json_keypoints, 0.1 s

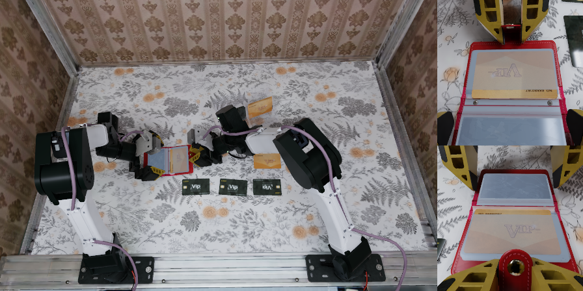R 340 108 21, -9 87 -48, 100 10 -1, 20. L 332 213 28, 11 -79 -61, -99 -11 -4, 94. Camera -162 -1 947, 50 3 -86, 0 -100 -3
{"right": {"points": [350.7, 3.5, 78.2, 319.9, 106.4, 21.0, 360.1, 110.3, 20.6]}, "left": {"points": [318.8, 307.6, 101.6, 275.1, 207.3, 26.4, 388.0, 219.4, 30.5]}}

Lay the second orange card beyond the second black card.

{"right": {"points": [349.8, 3.1, 77.5, 324.4, 107.0, 21.1, 354.2, 109.8, 20.8]}, "left": {"points": [316.2, 307.0, 102.3, 271.3, 205.5, 29.5, 384.3, 217.6, 31.6]}}
